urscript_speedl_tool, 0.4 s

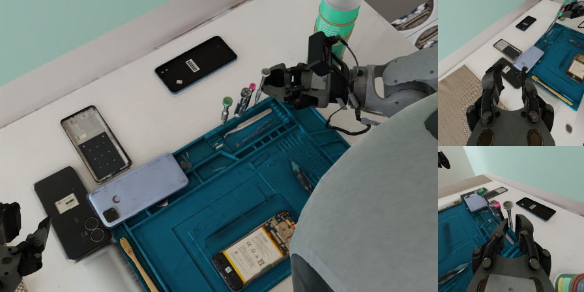R 87 771 552, -99 11 12, 13 5 99, 14. L -267 700 263, 24 42 87, 96 -1 -26, 34. Camera 858, 0 88 48, 100 0 0

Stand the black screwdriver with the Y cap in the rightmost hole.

speedl(in_tool([-0.001, -0.025, -0.078, 0.30, -0.22, -0.40]), a=5) # right
rq_move(218) # right
speedl(in_tool([0.000, 0.000, 0.000, 0.00, 0.00, 0.00]), a=5) # left
rq_move(183) # left
